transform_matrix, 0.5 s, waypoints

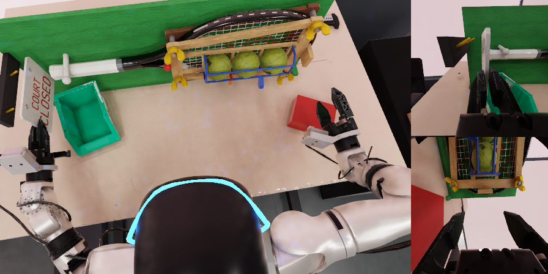R 300 -326 140, 99 14 2, -2 -2 100, 69. L 301 343 164, 99 2 13, 2 -100 1, 5. Camera 59 -4 692, 31 -4 -95, -11 -99 0
right matrix: -0.139 -0.018 0.990 0.300 0.990 -0.020 0.139 -0.326 0.017 1.000 0.020 0.140; gripper: 0.069
left matrix: -0.131 0.024 0.991 0.301 0.005 -1.000 0.024 0.343 0.991 0.008 0.130 0.164; gripper: 0.005

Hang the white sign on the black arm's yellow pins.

right matrix: -0.140 -0.019 0.990 0.300 0.990 -0.022 0.140 -0.326 0.019 1.000 0.022 0.140; gripper: 0.071
left matrix: -0.133 0.024 0.991 0.300 0.006 -1.000 0.025 0.359 0.991 0.009 0.133 0.168; gripper: 0.000
